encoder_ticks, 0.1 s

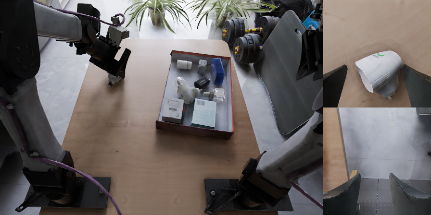R joints -36 89 83 -63 -14 -34, 273 -402 171, 40 0 -92, 0 -100 0, 44. L joints -3 110 70 -21 18 28, 425 172 34, 46 -33 -83, -58 -81 0, 86. Camera -107 -14 547, 58 1 -82, 1 -100 0
1637,3066,2987,1326,1887,1663,44,2015,3295,2846,1811,2250,2365,86

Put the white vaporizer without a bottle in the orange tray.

1637,3066,2987,1326,1887,1663,45,2015,3330,2840,1824,2252,2364,83
